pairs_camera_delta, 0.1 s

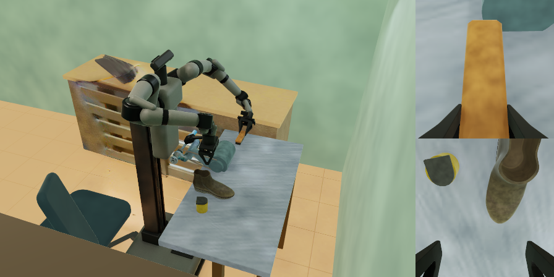R 6 89 1648, 1 83 56, 25 -55 80, 65. L 205 -31 2146, -30 90 -30, -93 -20 31, 33. Camera 1250, 0 -83 -56

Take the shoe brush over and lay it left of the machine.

R: position x=-3 y=+1 z=+0 rotation rx=-0.1 ry=-0.2 rz=+0.3 grip=+1 | L: position x=-11 y=+1 z=+36 rotation rx=+0.0 ry=-2.7 rz=-2.4 grip=-11
